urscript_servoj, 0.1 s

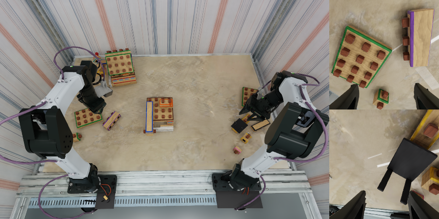R joints -25 98 76 -79 -21 0, 262 -364 115, -1 40 -92, -47 -81 -35, 44. L joints -2 99 80 -71 -5 38, 312 313 118, 1 11 -99, -63 -77 -9, 59. Camera -113 -6 845, 49 0 -87, -2 -100 -1
servoj([-0.4351, 1.7087, 1.3246, -1.3805, -0.3644, 0.0010]) # right
rq_move(131) # right
servoj([-0.0343, 1.7204, 1.3898, -1.2336, -0.0941, 0.6583]) # left
rq_move(90) # left

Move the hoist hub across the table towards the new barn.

servoj([-0.4565, 1.6792, 1.2681, -1.3484, -0.2355, 0.1258]) # right
rq_move(133) # right
servoj([0.0850, 1.6315, 1.2949, -1.1928, -0.0413, 1.0104]) # left
rq_move(88) # left
